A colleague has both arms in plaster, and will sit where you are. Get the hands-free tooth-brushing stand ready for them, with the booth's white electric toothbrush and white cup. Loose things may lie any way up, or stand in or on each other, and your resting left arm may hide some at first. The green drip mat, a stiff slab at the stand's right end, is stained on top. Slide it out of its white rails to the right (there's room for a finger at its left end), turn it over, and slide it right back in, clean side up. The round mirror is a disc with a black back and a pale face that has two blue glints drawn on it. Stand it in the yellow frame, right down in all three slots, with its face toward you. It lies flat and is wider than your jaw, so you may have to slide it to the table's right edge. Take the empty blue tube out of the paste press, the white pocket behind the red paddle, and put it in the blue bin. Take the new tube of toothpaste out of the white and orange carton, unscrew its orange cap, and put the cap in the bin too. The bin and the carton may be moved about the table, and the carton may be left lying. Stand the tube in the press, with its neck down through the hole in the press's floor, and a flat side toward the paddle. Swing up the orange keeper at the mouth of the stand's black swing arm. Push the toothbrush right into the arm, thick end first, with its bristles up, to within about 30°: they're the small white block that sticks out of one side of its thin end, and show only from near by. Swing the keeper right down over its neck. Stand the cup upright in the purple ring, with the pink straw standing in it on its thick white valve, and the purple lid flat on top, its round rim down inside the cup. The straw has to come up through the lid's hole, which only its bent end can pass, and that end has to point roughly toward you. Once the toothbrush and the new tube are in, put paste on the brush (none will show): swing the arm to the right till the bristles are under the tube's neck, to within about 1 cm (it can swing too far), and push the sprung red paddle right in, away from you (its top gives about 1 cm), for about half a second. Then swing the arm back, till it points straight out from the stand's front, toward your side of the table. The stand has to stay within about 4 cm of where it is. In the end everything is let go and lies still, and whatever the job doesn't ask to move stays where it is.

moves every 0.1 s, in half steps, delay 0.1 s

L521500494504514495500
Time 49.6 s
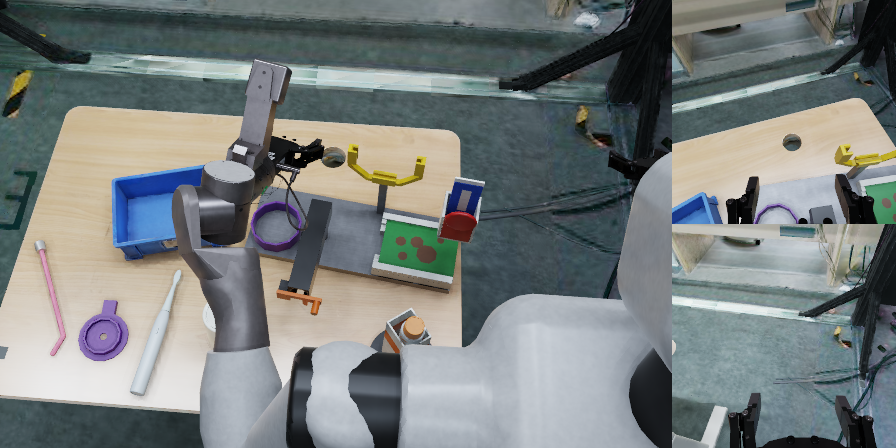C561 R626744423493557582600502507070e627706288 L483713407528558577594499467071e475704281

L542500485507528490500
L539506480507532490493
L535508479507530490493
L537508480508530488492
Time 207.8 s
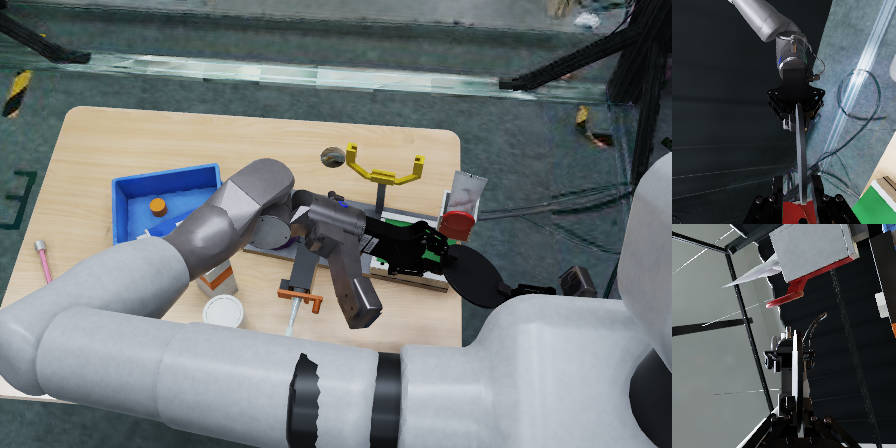C561 R555727352414463535453584474005e650700281 L539718357588547493453584474026e433655306

L511514491
L505510491498500499474
L502508492498500499474
L502506492498500499486
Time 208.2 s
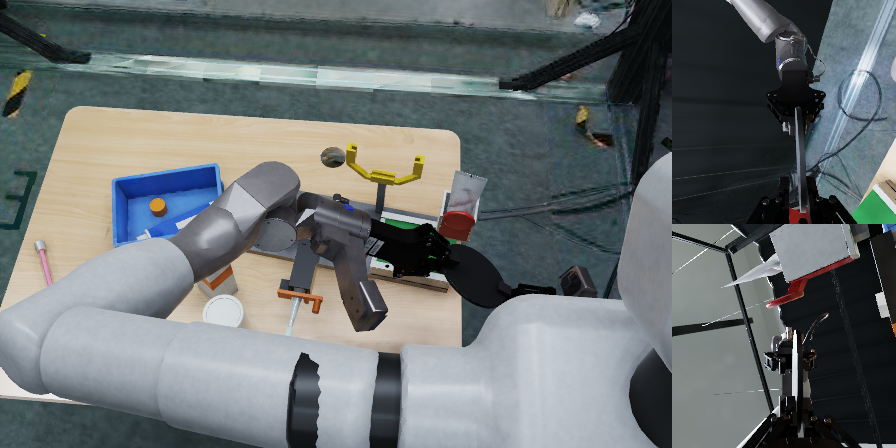C561 R555727352414463535453584474005e650700281 L540719357588547493453584475015e434656306

R499504498 L502502494
R499504498 L502502494
L504502495
L504502495
L504502495
L504502495
L504502495
L504500495
L503500497
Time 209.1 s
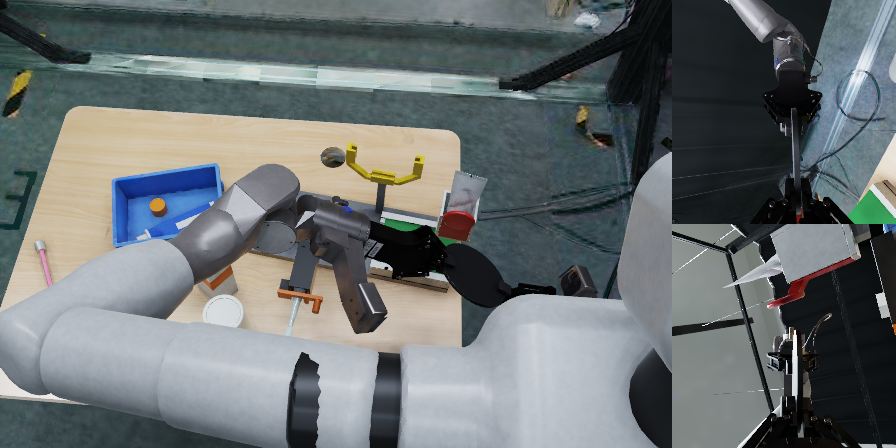C561 R555727353414462535453584474005e650700281 L540720357588548493452584474005e434656306

L503500497
L503498497
L501498496
L501498496
L503498497
L503498497
L503498497
R500500500500500500518 L503498497
R500500500500500500518 L503498497
R500498500500500500514
R501496502 L496504499
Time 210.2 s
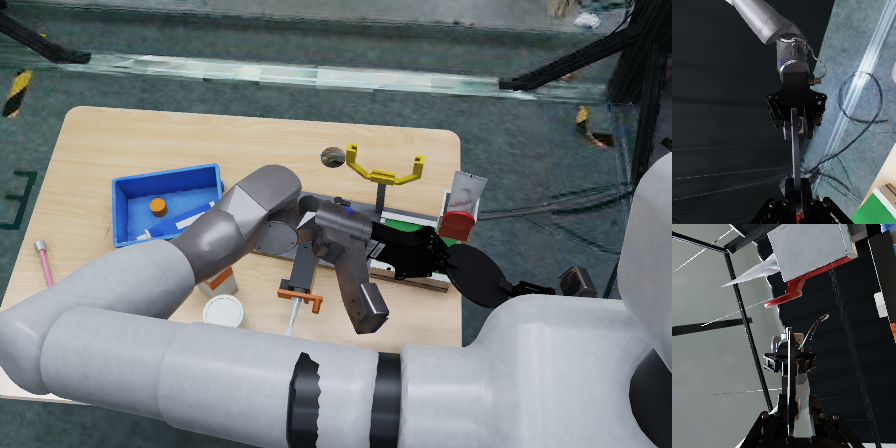C561 R555727352414463535453584474020e650700281 L541719356588547493453585474005e434656306

R503496503 L496504501
R503498503 L498504501
R503498503 L498504501
R528510496499504502500
R556522487499508502500 L496502501
R548526487498508499500 L496502501
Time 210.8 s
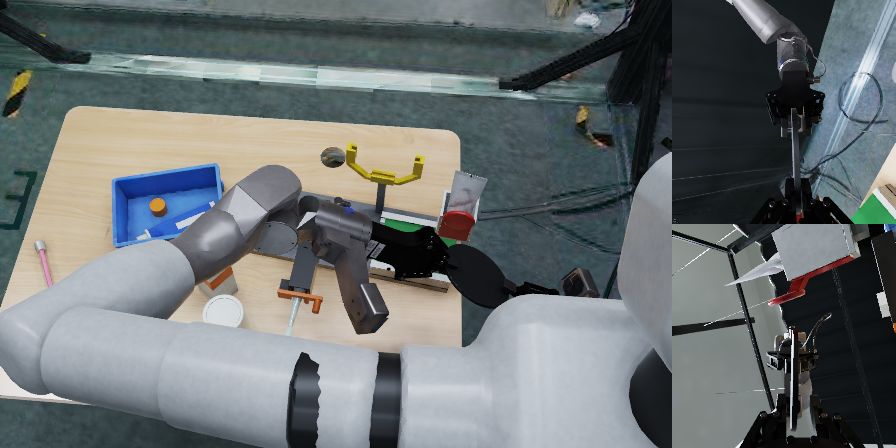C561 R558728351415462536452584475022e651699280 L541719356588547493453584474005e434656306

R530518496499512498500 L476494518496506507497
R524512505500516500500 L454486536492512514497
R525512505501518502500 L444480556493514517497
R517508505499512502500 L462486543497508510497
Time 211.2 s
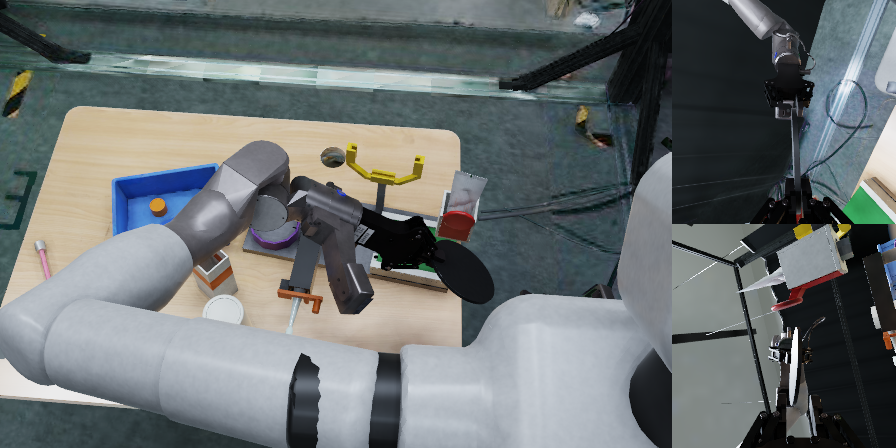C561 R564732350418463544450584479022e652699276 L535718359584551484446580473005e435656309

R513508504500512500500 L465486546497502512496
R519508508500518500500e486506471 L457484546489504516496
R521510506499520502500e481508467 L451478560489504517497
R515508505499514502500 L466486544494502513497
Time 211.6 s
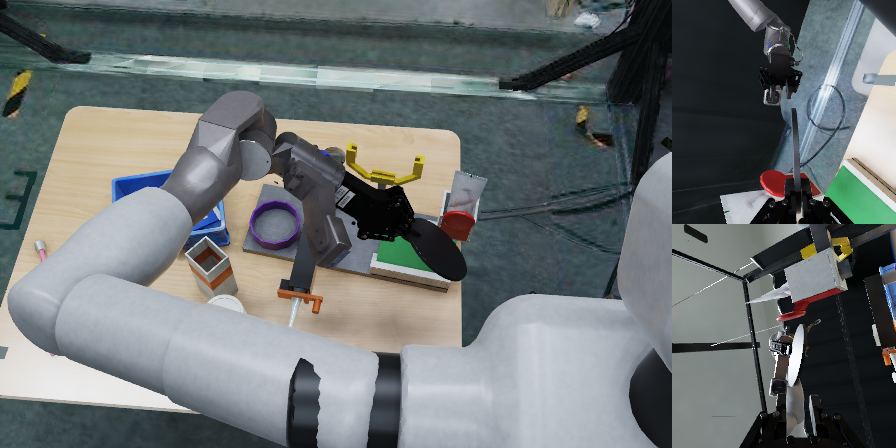C561 R567734351423463552449584484022e651699273 L527715367579557477438573469005e437654316

R507502504 L471486548492494514497
R505498506 L465484554484490520496
R503498503 L467484555488490519497
R503498503 L473484555486484519496
